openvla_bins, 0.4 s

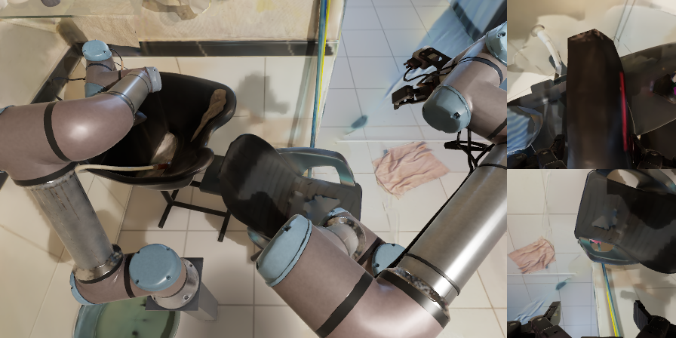R 421 -169 774, 0 10 99, -100 -2 0, 88. L -529 -235 1166, -15 42 90, 60 -68 42, 77. Camera 1689, -2 -54 -84

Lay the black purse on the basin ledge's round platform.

128 128 128 128 128 128 255 128 128 128 129 128 128 255
